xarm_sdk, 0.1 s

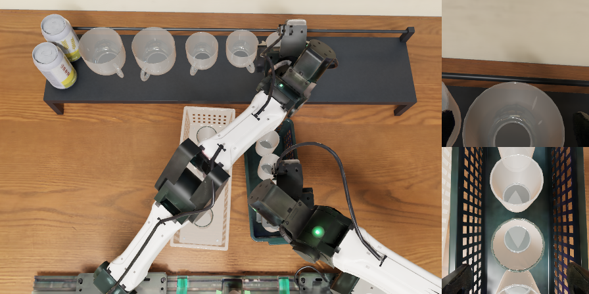R 197 -96 122, 48 4 -88, 7 -100 -1, 70. L 550 -113 171, 90 3 -44, 4 -100 2, 89. Camera 45 52 928, 31 -2 -95, 0 -100 3
right.set_servo_cartesian([197.0, -95.8, 122.0, -179.6, -28.8, 4.0])
right.set_gripper_position(647)
left.set_servo_cartesian([549.8, -113.1, 171.0, 177.5, -64.0, 4.6])
left.set_gripper_position(818)

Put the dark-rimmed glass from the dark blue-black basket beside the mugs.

right.set_servo_cartesian([196.9, -97.6, 119.0, -180.3, -28.9, 4.3])
right.set_gripper_position(643)
left.set_servo_cartesian([514.7, -99.1, 204.8, 177.5, -64.1, 4.2])
left.set_gripper_position(809)
